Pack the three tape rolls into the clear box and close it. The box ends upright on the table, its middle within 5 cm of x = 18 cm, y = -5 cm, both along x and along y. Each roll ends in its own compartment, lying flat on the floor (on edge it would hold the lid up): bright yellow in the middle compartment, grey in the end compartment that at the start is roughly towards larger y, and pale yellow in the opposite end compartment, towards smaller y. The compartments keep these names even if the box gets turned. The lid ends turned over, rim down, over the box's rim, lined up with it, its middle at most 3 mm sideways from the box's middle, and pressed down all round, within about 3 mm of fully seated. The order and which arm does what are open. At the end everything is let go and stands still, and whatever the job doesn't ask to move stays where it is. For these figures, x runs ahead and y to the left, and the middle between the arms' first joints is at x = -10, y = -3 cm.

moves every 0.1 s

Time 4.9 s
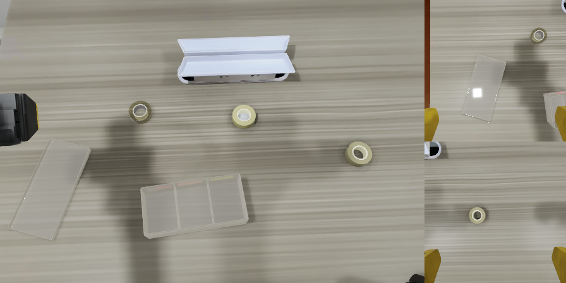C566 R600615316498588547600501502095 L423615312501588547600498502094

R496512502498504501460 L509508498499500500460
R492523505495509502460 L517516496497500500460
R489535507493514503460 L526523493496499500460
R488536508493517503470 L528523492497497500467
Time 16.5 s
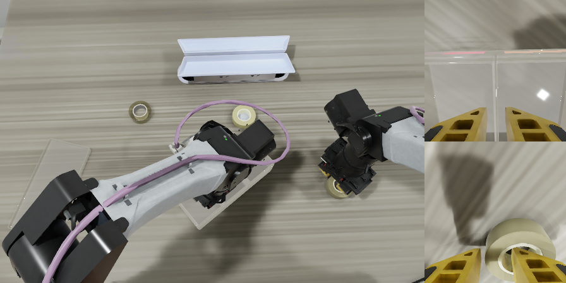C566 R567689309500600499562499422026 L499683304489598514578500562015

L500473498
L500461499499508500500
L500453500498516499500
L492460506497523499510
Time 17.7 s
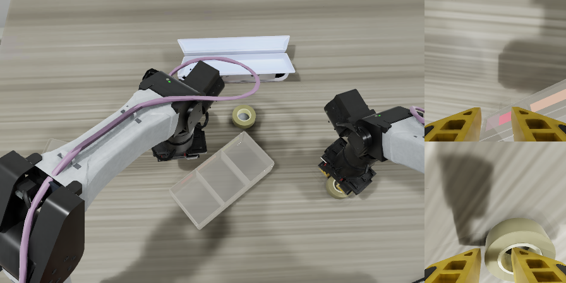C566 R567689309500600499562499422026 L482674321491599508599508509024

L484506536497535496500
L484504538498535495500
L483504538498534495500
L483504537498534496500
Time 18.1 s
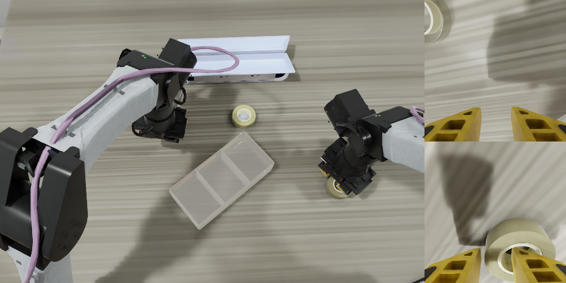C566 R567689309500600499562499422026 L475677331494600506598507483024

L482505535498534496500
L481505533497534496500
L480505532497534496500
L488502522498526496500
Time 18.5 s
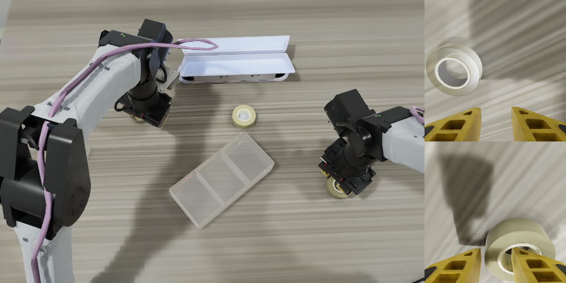C566 R567689309500600499562499422026 L466680344495600504588506453024

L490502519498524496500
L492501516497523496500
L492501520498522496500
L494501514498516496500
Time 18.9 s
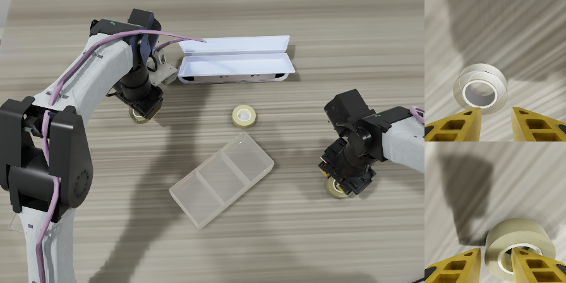C566 R567689309500600499562499422026 L462682350496600502578504437024

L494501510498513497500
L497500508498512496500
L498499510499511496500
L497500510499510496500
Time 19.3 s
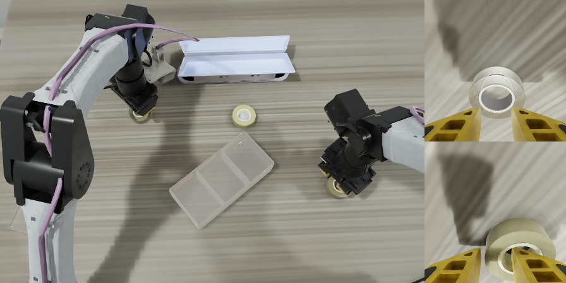C566 R567688309500600499562499422026 L460682353496600501571503430024

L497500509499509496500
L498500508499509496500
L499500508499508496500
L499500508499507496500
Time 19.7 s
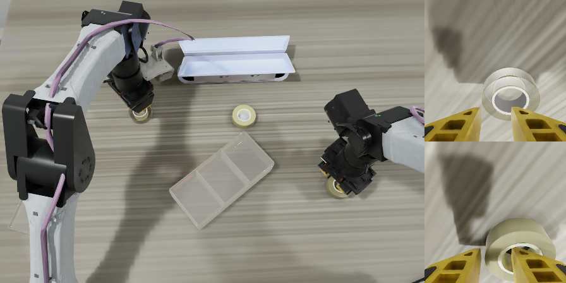C566 R567688309500600499562499422026 L458683355496600500565503424024

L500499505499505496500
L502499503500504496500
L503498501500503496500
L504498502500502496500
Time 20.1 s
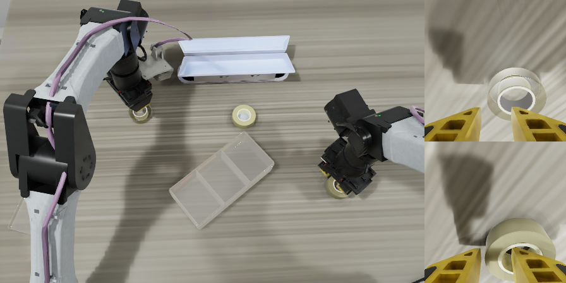C566 R567688309500600499562499422026 L457683356495600499563502423024

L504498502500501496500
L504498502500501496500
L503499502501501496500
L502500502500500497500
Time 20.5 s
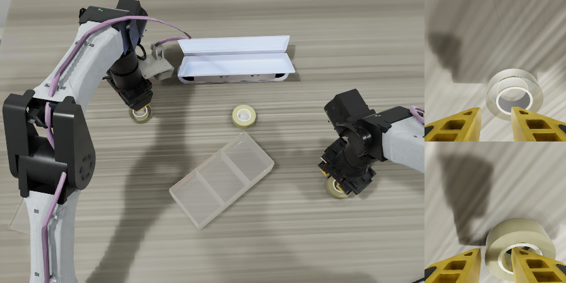C566 R567688309500600499562499422026 L458683356497600499563501422024

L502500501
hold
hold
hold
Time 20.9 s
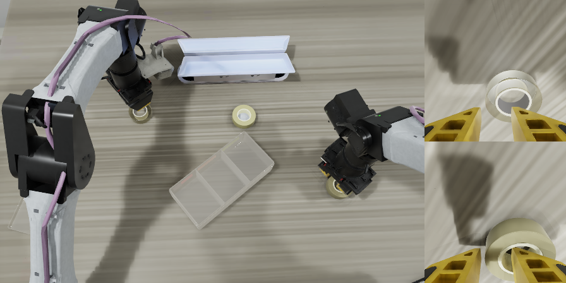C566 R567688309500600499562499422026 L458683356499600499563499422024

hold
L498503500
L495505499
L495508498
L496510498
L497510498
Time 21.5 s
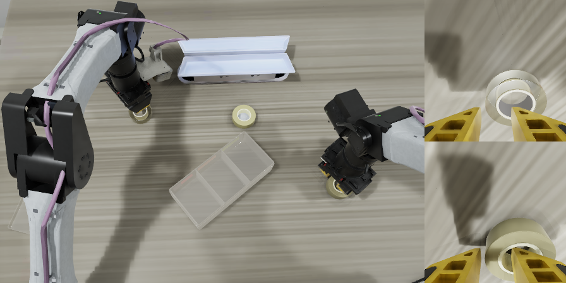C566 R567688309500600499562499422026 L457685356499600498563499422024

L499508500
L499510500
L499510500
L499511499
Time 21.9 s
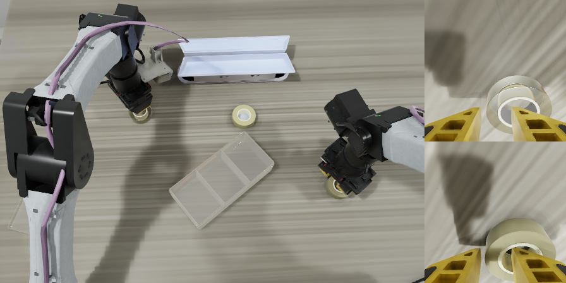C566 R567688309500600499562499422026 L457687356499600499563499422024

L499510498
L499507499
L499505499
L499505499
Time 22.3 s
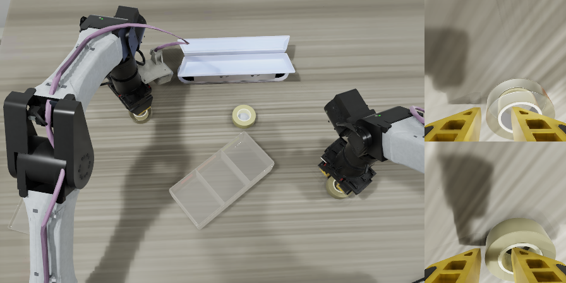C566 R567688309500600499562499422026 L457688356500600499563500422024

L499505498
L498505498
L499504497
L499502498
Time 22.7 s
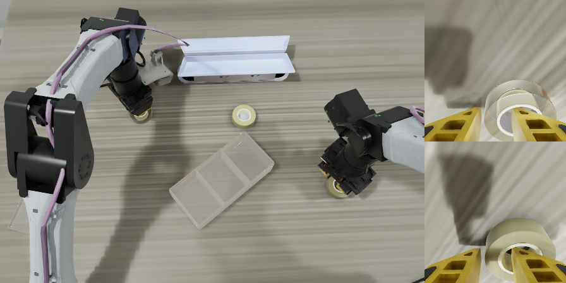C566 R567688309500600499562499422026 L457689356499600499563499422024

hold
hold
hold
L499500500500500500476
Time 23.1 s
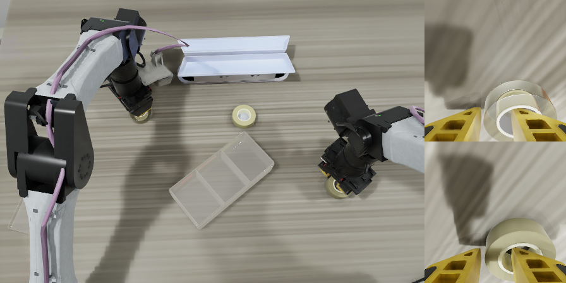C566 R567688309500600499562499422026 L457689356499600499563499422020

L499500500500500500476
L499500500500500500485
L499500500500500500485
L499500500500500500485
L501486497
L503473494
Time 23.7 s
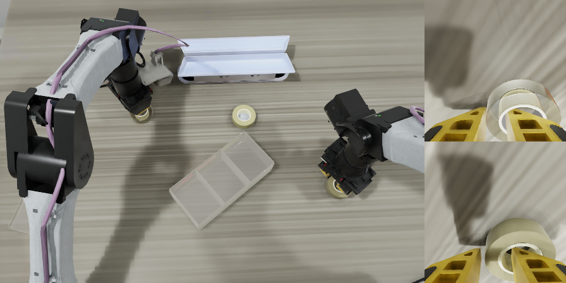C566 R567688309500600499562499422026 L457689356499600499563499422015

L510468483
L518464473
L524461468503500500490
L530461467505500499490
